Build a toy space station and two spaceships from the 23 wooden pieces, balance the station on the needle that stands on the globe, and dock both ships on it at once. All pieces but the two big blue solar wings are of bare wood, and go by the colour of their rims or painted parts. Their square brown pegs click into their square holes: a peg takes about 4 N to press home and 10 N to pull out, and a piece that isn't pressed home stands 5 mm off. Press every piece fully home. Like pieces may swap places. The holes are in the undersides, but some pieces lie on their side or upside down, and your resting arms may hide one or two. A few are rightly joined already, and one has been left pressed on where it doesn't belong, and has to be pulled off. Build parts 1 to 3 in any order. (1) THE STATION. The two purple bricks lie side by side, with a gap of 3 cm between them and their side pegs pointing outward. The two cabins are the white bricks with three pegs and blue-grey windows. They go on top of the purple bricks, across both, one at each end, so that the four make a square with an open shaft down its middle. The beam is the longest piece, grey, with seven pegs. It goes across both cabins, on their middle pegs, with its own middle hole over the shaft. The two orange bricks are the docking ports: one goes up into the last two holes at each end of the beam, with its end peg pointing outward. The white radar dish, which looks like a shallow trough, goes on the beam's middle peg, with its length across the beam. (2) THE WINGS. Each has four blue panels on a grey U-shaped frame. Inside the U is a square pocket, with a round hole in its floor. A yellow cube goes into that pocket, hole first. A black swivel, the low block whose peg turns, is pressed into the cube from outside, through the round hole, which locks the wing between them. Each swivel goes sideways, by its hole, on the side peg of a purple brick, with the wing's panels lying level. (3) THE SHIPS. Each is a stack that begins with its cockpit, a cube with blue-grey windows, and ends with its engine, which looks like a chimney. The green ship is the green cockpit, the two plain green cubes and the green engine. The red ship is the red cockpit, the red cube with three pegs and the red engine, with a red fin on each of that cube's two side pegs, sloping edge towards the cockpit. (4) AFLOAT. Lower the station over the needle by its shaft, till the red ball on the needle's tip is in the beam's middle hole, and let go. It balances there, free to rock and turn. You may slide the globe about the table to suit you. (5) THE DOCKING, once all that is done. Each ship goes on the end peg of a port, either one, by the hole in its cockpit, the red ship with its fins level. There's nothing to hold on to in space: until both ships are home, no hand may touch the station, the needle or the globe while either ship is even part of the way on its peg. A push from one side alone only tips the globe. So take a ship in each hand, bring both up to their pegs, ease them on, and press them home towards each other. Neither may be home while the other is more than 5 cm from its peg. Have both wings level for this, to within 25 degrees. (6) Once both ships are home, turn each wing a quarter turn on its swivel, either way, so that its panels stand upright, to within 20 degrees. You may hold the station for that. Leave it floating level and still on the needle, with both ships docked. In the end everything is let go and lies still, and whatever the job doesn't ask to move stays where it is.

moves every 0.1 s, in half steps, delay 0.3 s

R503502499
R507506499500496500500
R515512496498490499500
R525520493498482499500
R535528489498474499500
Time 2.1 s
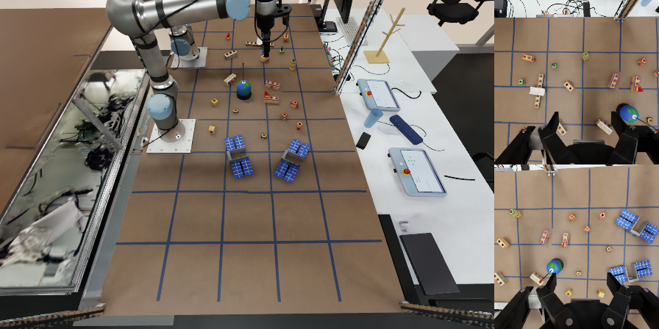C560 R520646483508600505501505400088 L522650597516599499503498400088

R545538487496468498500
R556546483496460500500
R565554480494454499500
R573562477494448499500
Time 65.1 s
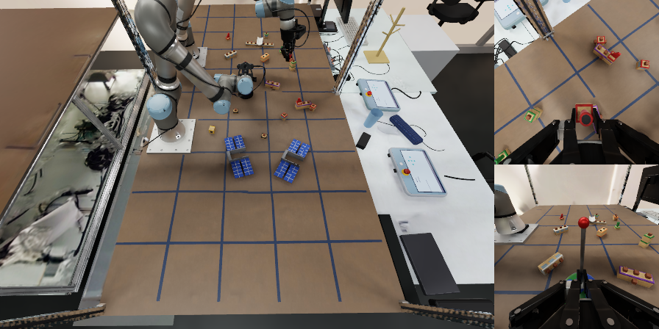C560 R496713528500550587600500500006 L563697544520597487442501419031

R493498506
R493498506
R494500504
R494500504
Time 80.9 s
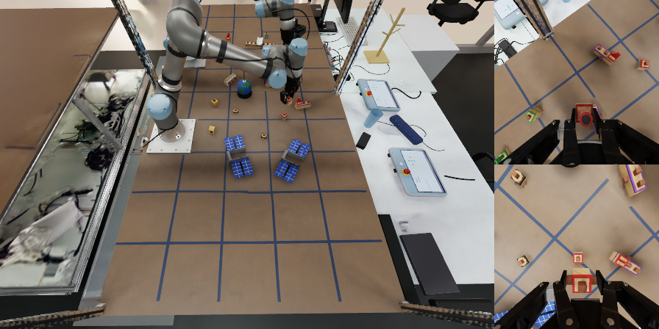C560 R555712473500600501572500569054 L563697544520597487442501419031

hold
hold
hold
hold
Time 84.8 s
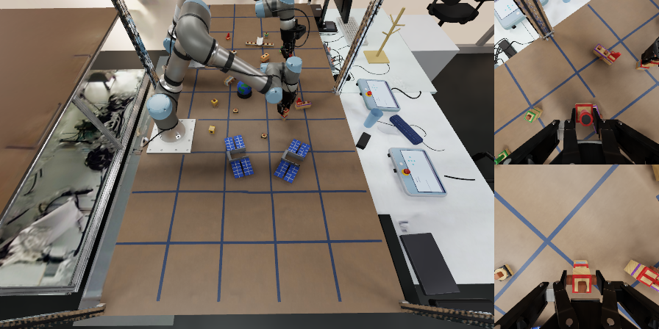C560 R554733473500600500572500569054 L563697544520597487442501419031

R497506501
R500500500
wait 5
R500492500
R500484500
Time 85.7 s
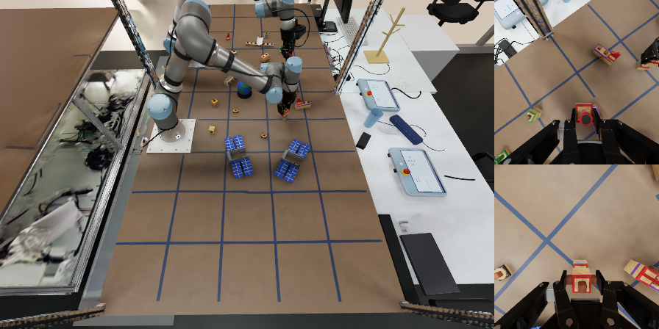C560 R555733473500600500572500569054 L563697544520597487442501419031

R500484500
R500486500
R502486501
R502488501
R502490501
R502490501
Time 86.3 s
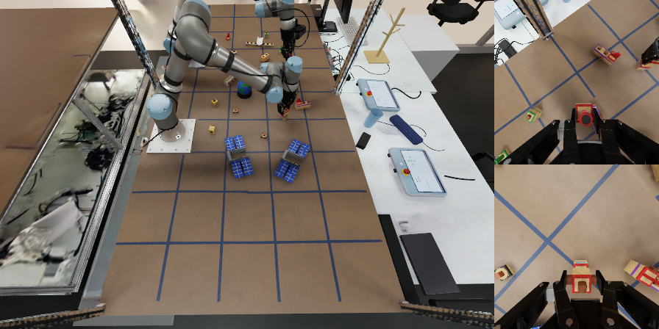C560 R554732473499600500572501569054 L563697544520597487442501419031

R502492501
R502494501
hold
hold
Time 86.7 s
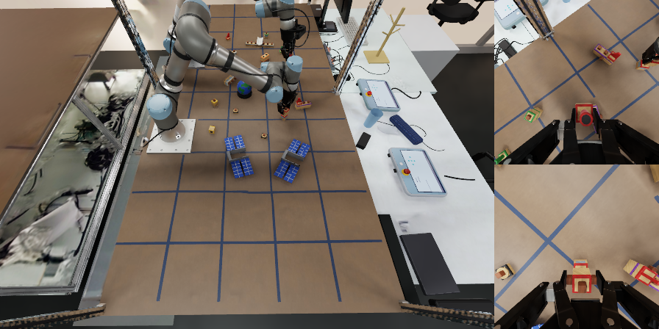C560 R554731473499600500572501569054 L563697544520597487442501419031

hold
hold
hold
R498492499
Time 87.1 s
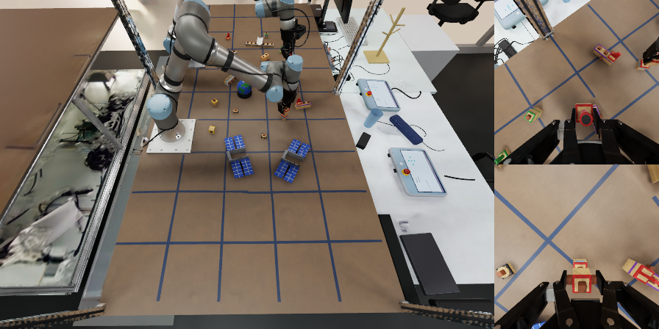C560 R555731473499600500572500569054 L563697544520597487442501419031

R496482498501502498490
R496482498
R496486498
R496492498
R496498498
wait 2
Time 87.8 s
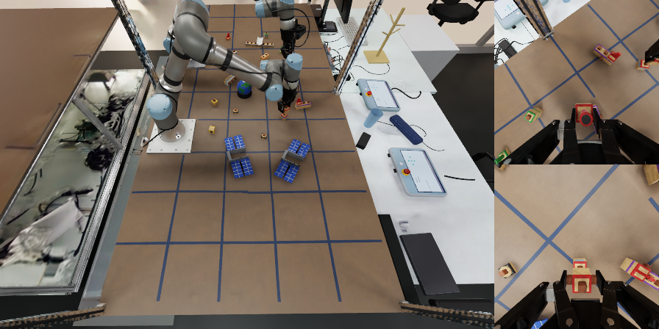C560 R554729473500600501572499569054 L563697544520597487442501419031

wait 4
R502502501
R502504501
R502506501
R502508501498500499490
R500510500
R500512500
R497514501
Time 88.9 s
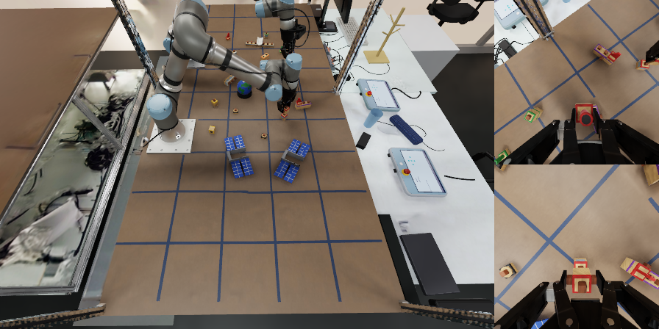C560 R554728473500600501573499569054 L563697544520597487442501419031

R499514502
R499514502497498501490
R499514502
R499514502
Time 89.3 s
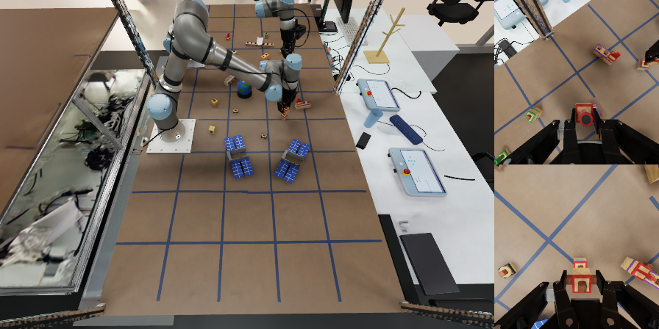C560 R554729473501600500573499569054 L563697544520597487442501419031

R499512502
R499512502
R497512501
R497512501
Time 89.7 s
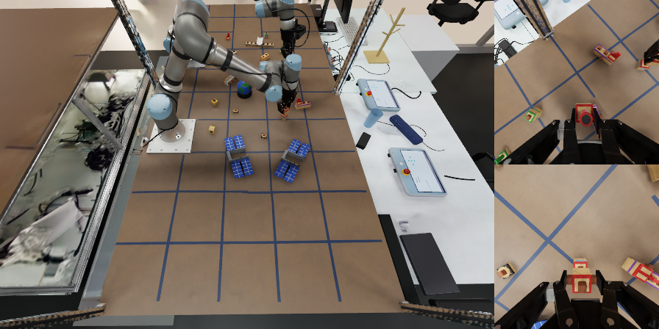C560 R554730473501600500572500569054 L563697544520597487442501419031

R497514501
R497512501
R497510501
R497510501
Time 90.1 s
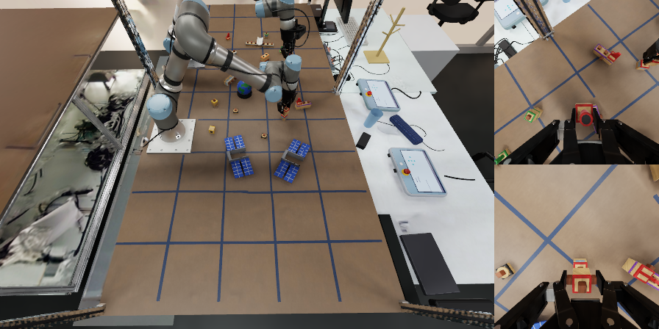C560 R554731473501600499572500569054 L563697544520597487442501419031

R499508502
R499508502
R500508500
R500506500
